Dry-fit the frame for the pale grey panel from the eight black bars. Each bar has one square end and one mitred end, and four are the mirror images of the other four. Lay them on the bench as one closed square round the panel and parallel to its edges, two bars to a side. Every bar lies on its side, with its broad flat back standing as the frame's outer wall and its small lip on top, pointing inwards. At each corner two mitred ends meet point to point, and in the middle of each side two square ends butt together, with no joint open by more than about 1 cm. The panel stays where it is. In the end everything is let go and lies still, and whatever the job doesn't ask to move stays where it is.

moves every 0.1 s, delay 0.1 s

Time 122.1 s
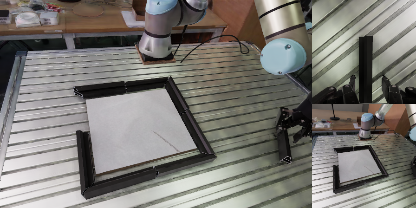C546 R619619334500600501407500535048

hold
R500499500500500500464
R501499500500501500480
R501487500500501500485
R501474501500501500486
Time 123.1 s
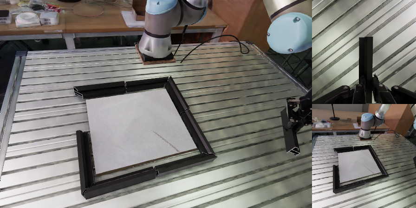C546 R615605334500600500406500534015

R396486509501488500490
R389495510501487500490
R386499510500487500490
R385502511500487500490
R385503511500487500490
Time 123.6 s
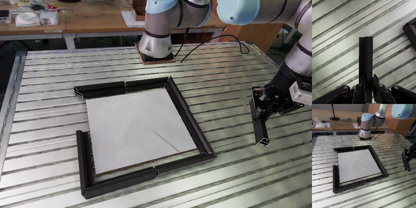C546 R584600336500600500402500522015

R385503511500487500490
R385503511500487500490
R385503511500487500490
R385503511500486500490
R385503511500486500490
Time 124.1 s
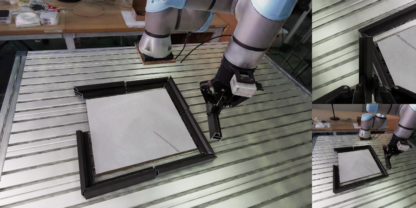C546 R550600338500600500400500508015

R384503511500486500490
R384504512500487500490
R384504512500487500490
R384503512500487500490
R384503512501487500490
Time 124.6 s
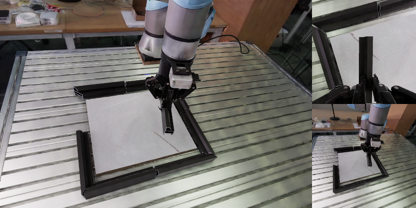C546 R515601340500600500400500494015

R384503511501487500490
R384503511501487500490
R384503511500486499490
R384503511500486499490
R392506511500487499490
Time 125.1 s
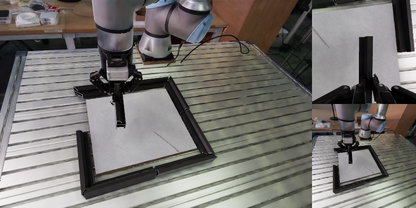C546 R480602343500600500402500480015

R400508510500488500490
R422514508500491500490
R443519506500494500490
R464516504500496500490
R479512502
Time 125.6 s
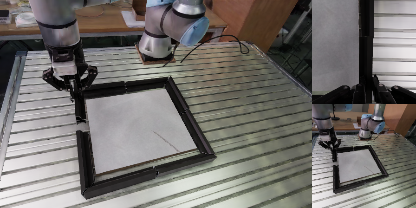C546 R453605345500600500405500469015

R489508501
R494504501
R497502500
R498501500
hold
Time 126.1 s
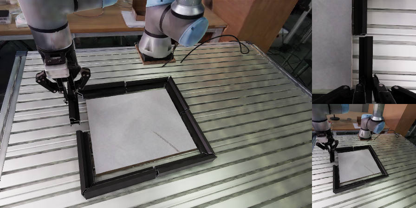C546 R449607346500600500406500467015

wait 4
R501509500
R501519500
R501526500
R502531501
R503528500
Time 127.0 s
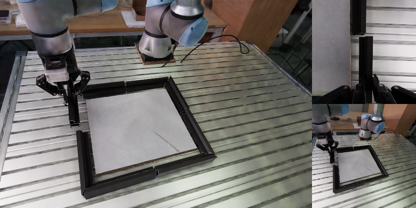C546 R449611346500600500405500467015

R505524500
R508517500
R509511500
R511507500
R511505499
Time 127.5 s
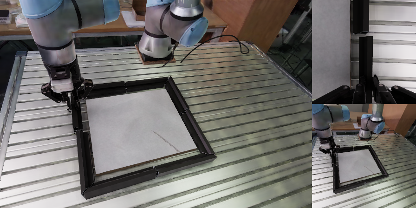C546 R450617346500600500405500467015

R509503499
R506502500
R504502500
R502501500
hold
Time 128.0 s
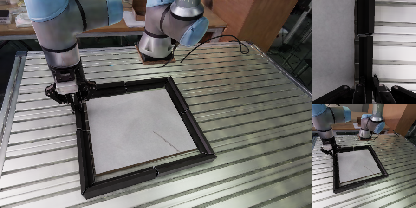C546 R452618345500600500405500467015

hold
hold
R501500500500500500540
R501500500500500500540
R500488500500501500540
R500476500500500500540
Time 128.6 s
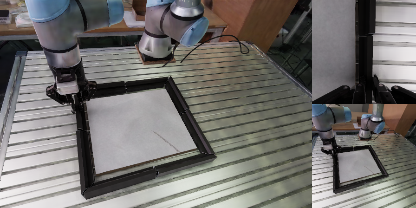C546 R453618345500600500405500467019

R504452502500500500535
R508432503500500500519
R521418507
R533410511
R546408516
